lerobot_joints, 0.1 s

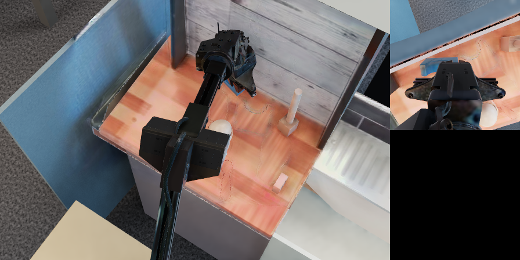R joints 19 41 -15 -8 55 43, 434 127 67, 20 -7 -98, -34 -94 0, 10. Camera -17 -84 897, 36 24 -90, 56 -83 0
{"j1.pos": 18.7, "j2.pos": 41.3, "j3.pos": -15.3, "j4.pos": -8.3, "j5.pos": 54.6, "j6.pos": 42.8, "grip.pos": 20}

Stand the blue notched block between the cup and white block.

{"j1.pos": 18.5, "j2.pos": 40.9, "j3.pos": -15.4, "j4.pos": -7.4, "j5.pos": 54.7, "j6.pos": 41.2, "grip.pos": 0}
